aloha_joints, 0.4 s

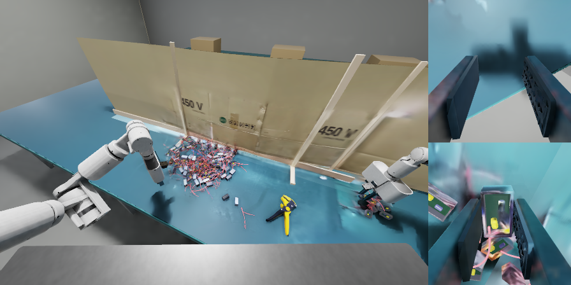R joints -51 29 63 -46 60 83 -114, 413 -768 63, 2 -7 -100, 100 -4 2, 22. L joints -132 -87 141 -93 -36 114 -1, 452 260 157, 1 0 -100, -85 -53 -1, 33. Torso joints 255. Base. Camera 57 2 768, 73 -1 -68, -1 -100 0
[-2.295, -1.513, 2.457, -1.616, -0.631, 1.998, -0.013, 0.35, -0.889, 0.508, 1.106, -0.804, 1.043, 1.448, -1.992, 0.23, 0.255, 0.000, 0.000, 0.000]

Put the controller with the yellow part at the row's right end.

[-2.295, -1.513, 2.457, -1.616, -0.631, 1.998, -0.013, 0.36, -0.950, 0.480, 1.080, -1.016, 1.090, 1.474, -1.844, 0.00, 0.255, 0.000, 0.000, 0.000]
